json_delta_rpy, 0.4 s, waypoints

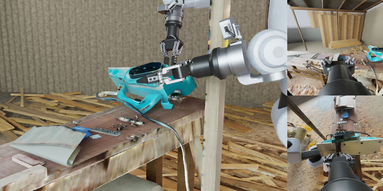R 430 -248 151, 2 45 -89, 93 -35 -15, 21. L 419 333 242, 93 -25 -27, -26 -96 -3, 90. Camera 259 1249 448, 17 -95 -26, -98 -18 0

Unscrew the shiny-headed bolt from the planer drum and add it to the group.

{"right": {"position": {"x": -0.6, "y": 4.8, "z": -26.5}, "rotation": {"roll": 0.1, "pitch": -0.2, "yaw": 0.0}, "grip": 0.22}}
